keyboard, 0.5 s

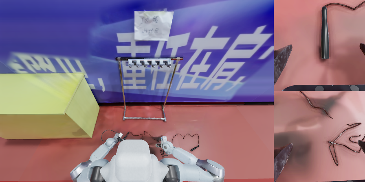R 280 1346 337, -2 95 30, 100 0 6, 101. L -194 1452 457, 32 83 47, 83 -1 -55, 101. Camera 1550, 0 75 66, 100 0 0

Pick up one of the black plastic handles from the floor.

L> d5 f14 w5
